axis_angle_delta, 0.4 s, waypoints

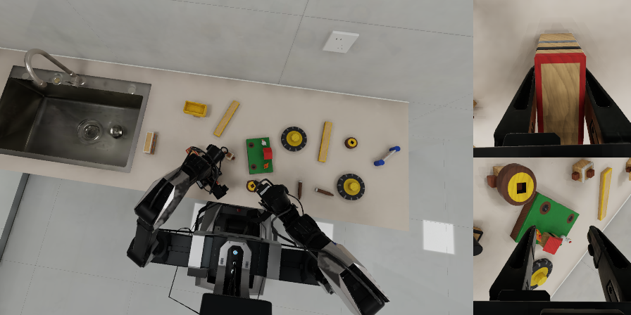R 288 -56 153, 45 47 -76, 49 59 65, 47. L 295 140 42, -13 -13 -98, -69 72 0, 31. Camera 239 20 950, 18 3 -98, 13 -99 -1

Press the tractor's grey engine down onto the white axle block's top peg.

right position: 5.5 1.7 -2.1; rotation: 0.76 -0.01 0.65 25.7; gripper: 4.8
left position: 1.1 -0.6 4.9; rotation: 0.15 -0.02 0.99 17.4; gripper: 0.0
